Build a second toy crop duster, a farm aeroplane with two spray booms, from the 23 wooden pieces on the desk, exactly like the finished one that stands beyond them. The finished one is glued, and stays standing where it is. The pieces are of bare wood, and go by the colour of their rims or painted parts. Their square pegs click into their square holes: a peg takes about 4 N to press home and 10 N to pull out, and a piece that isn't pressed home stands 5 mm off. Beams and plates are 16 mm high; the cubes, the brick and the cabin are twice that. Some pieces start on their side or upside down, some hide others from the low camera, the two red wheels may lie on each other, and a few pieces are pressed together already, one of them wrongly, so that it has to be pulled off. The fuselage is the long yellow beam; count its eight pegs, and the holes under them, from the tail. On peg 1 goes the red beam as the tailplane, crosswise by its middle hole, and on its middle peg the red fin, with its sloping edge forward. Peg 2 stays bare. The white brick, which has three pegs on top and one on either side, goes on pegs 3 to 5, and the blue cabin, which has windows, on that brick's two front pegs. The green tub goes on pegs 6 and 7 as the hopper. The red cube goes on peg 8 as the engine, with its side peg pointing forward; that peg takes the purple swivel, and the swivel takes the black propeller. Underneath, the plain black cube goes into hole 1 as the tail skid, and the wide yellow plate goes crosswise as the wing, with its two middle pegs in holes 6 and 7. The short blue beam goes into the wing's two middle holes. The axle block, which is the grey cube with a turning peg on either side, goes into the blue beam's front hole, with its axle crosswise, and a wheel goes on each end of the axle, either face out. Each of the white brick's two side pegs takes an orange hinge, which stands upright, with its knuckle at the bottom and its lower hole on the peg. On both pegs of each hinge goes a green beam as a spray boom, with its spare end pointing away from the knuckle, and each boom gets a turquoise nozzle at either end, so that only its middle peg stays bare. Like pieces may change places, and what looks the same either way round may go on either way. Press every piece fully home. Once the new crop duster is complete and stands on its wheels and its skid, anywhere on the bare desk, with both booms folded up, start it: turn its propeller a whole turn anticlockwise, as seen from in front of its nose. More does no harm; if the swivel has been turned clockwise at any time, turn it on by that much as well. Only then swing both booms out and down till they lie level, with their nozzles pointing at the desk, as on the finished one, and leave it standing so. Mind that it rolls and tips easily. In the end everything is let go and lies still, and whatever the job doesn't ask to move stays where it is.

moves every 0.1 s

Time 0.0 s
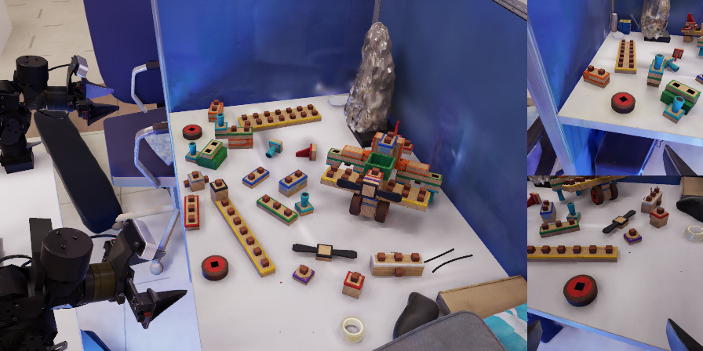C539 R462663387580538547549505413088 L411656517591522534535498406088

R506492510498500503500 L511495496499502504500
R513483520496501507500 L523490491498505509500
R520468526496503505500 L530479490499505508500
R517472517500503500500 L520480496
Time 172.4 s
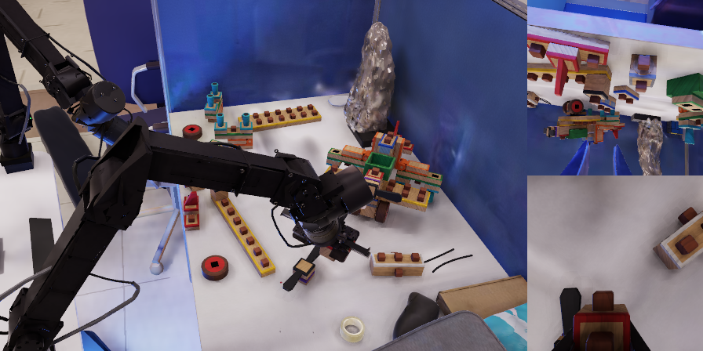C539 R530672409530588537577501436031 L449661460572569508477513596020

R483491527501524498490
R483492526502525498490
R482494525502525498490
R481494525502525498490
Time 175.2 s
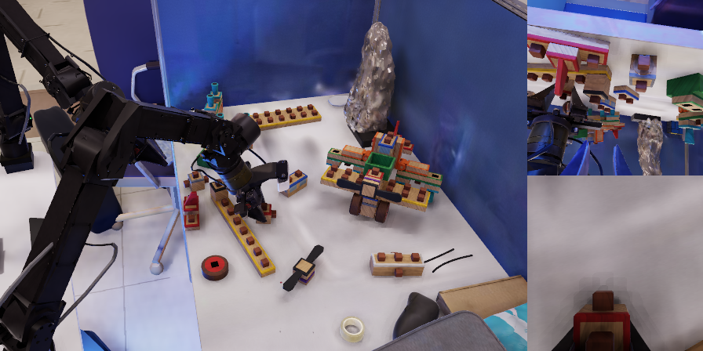C539 R501686444548588498496500400031 L449661460572569508477513596020

R504496498
R503497499
R502497499
R501498499
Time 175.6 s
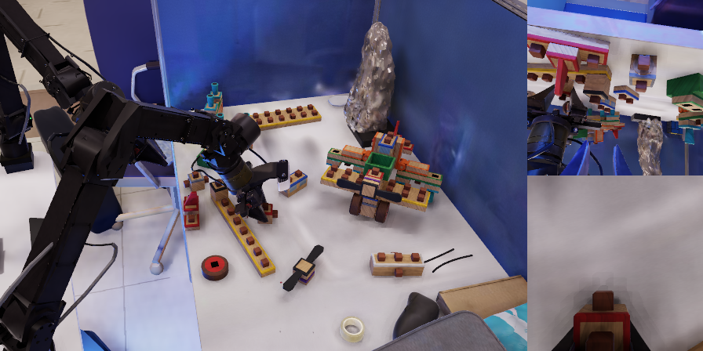C539 R501686444549587497495499400031 L449661460572569508477513596020

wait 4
R500500500
R500501501
R500502501
R500502501
R500502501499500501516
R500502500499500501516
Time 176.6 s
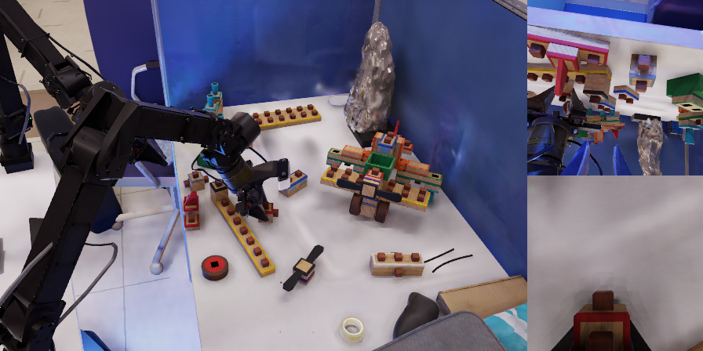C539 R502685444550587497494500400038 L449661460572569508477513596020

R499503500499500501514
R498505499
R499504499
R499502499
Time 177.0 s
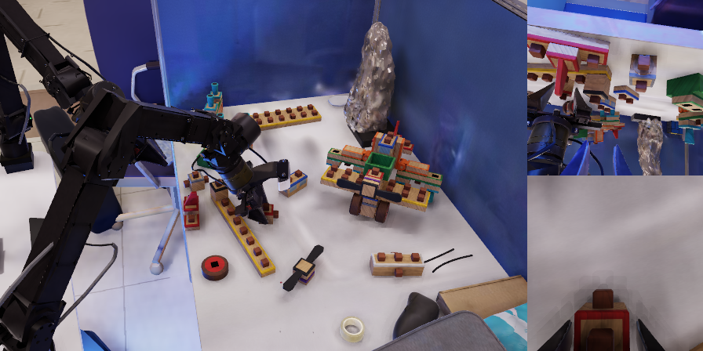C539 R502686444549587496494499400046 L449661460572569508477513596020

hold
R496492500
R492484500
R485468501
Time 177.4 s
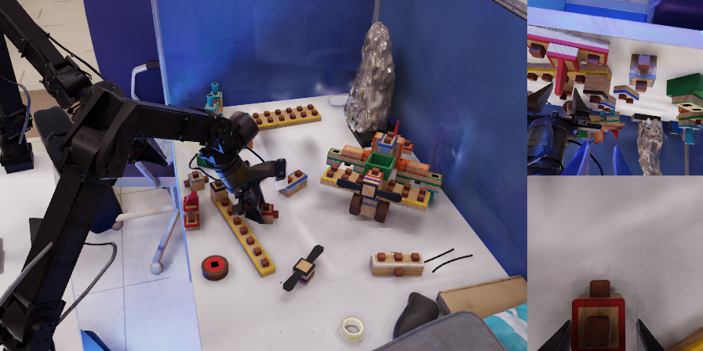C539 R499683444548587495494498400046 L449661460572569508477513596020

R482455502
R488467501
R495486499
R499499497
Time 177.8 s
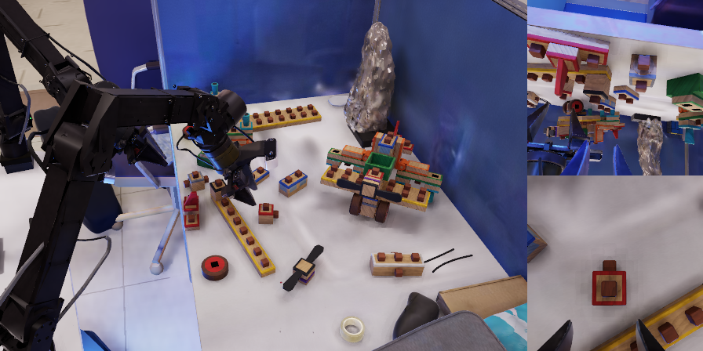C539 R495673445549587497495499400046 L449661460572569508477513596020

R500500498
hold
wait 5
R512494492500499497500
R524489484500499494500
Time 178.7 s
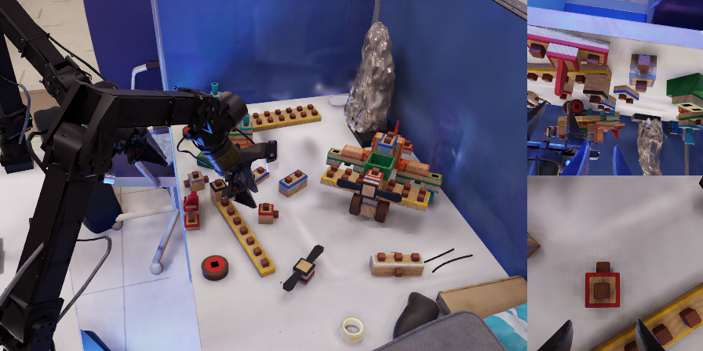C539 R497673443550586496494498400046 L449661460572569508477513596020

R533485481501499492500
R534487482501499492500
R533492482500498492500
R532494483500498492500
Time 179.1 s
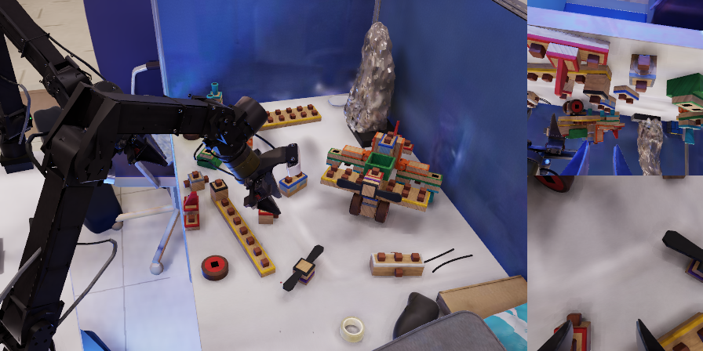C539 R509670434557582496494499400046 L449661460572569508477513596020

R533494483500498492500
R535494482501498491500
R534495483501497491500
R534495483501497491505
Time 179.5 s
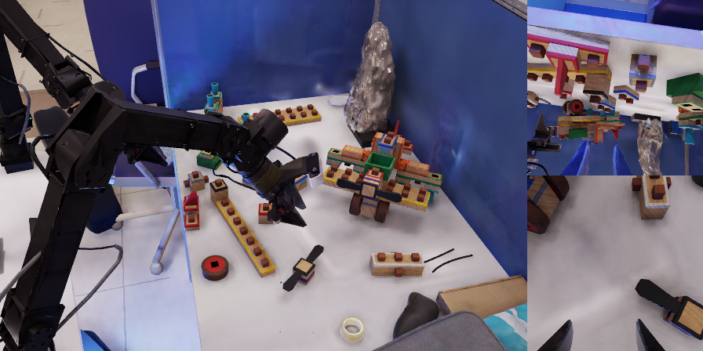C539 R521670425564576495494499400046 L449661460572569508477513596020

R534495484501497491505
R533496485501497492500
R533499485501497492500
R533504486501497492500
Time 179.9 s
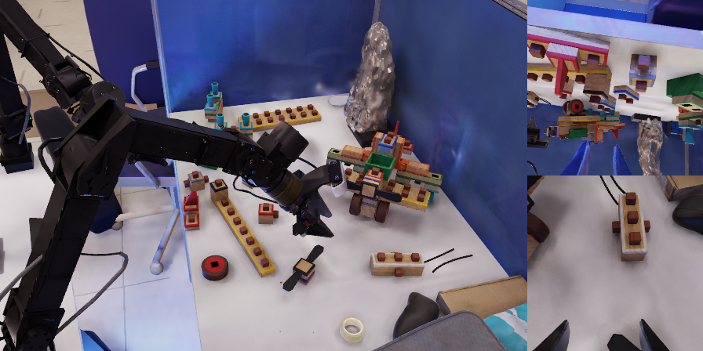C539 R533669417572569496495499400050 L449661460572569508477513596020

R530507487501497493500
R521504494501497495500
R517505497501497496500
R515508498501497496500
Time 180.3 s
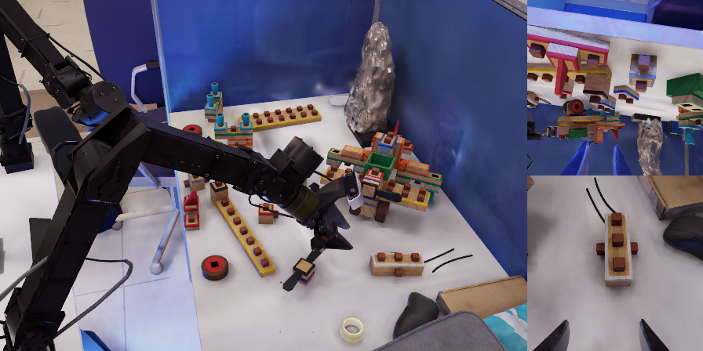C539 R540671412575566496495499400050 L449661460572569508477513596020

R514510498501497496500
R513507497501497497500
R511505500501497497500
R509504501501497497500
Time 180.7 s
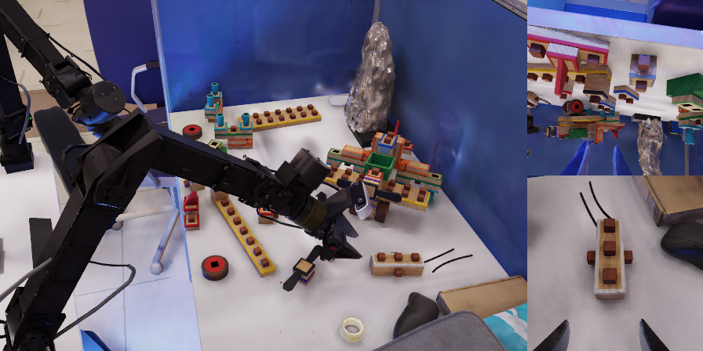C539 R544674410577563496496499400050 L449661460572569508477513596020

R508505502501498498500
R508505501501498498500
R508504501502498498500
R508502502502498497500
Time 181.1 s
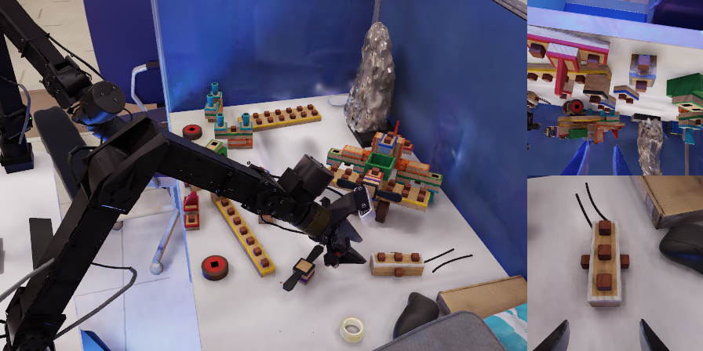C539 R546675408578562496496499400050 L449661460572569508477513596020

R505502503501498498500
R503502504
R502500504
R502500504
R502501504
